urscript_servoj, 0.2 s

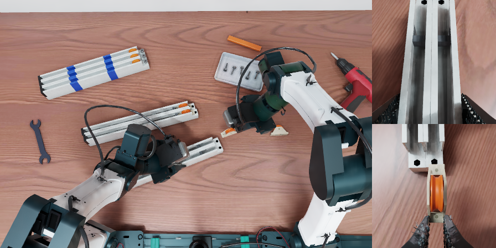R joints 12 112 78 -62 -31 -102, 310 -108 72, -19 48 -86, 93 36 0, 13. L joints -24 81 22 5 32 35, 229 65 41, 26 -66 -70, -93 -37 0, 42. Camera 21 10 900, 34 4 -94, 1 -100 -4
servoj([0.2012, 1.9596, 1.3647, -1.0907, -0.5355, -1.7873]) # right
rq_move(221) # right
servoj([-0.4104, 1.4159, 0.3869, 0.0809, 0.5544, 0.6147]) # left
rq_move(144) # left

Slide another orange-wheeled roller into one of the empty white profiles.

servoj([0.2224, 1.9763, 1.3467, -1.0600, -0.5248, -1.7804]) # right
rq_move(255) # right
rq_move(255) # left
